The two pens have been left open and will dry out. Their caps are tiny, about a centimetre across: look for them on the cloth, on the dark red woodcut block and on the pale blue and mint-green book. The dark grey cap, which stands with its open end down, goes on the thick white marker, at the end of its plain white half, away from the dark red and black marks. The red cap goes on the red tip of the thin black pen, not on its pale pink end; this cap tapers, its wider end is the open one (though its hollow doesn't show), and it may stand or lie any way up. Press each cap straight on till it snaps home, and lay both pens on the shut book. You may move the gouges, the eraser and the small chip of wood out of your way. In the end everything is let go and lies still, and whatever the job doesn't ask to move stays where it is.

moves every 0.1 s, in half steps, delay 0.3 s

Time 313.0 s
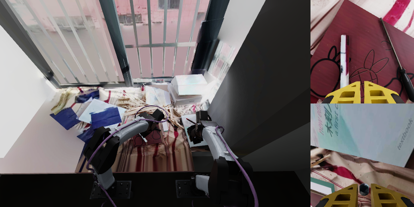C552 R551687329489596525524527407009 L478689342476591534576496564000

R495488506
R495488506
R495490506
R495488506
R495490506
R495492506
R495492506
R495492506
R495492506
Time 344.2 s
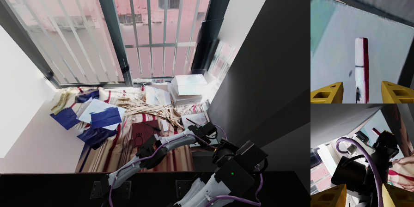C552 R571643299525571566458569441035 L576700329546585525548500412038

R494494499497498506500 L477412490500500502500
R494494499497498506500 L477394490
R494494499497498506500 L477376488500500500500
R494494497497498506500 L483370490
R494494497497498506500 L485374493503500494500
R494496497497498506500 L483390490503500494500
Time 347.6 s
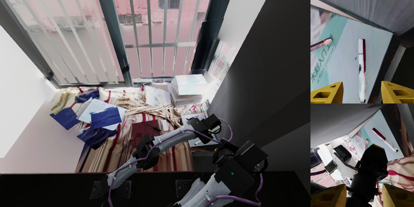C552 R571643299525571566458569441035 L572680327545586524548500412038

R494494497497498506500 L500508500
R494496497497498506500 L500508500
R494494499497498506500 L500508500
R494494499497498506500 L500508500
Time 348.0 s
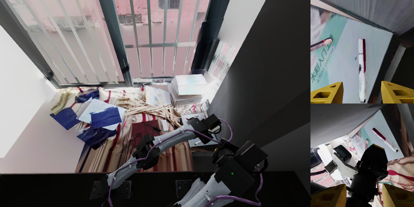C552 R571643299525571566458569441035 L572680327545586524548500412038

R494496499497498506500 L500508500
R494494497497498506500 L500508500
R494494497497498506500 L500508500
R494494499497498506500 L500508500
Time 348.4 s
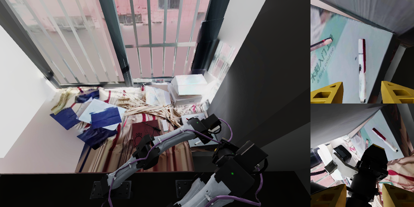C552 R571643299525571566458569441035 L572680327545586524548500412038

done
